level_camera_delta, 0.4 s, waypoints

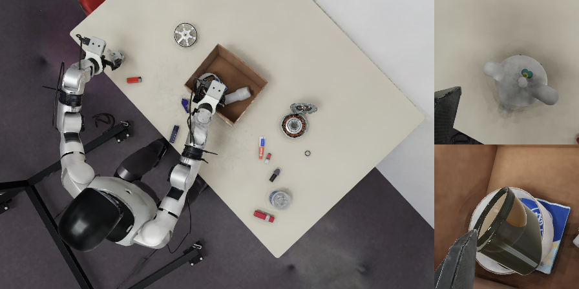R -15 1092 244, 23 60 76, 90 18 -41, 72. L -385 1096 365, 24 79 56, 92 -1 -38, 82. Camera 1186, 0 100 5, 100 0 0

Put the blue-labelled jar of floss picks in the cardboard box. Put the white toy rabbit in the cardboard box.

R596436424504498492499 L503510504500499500501
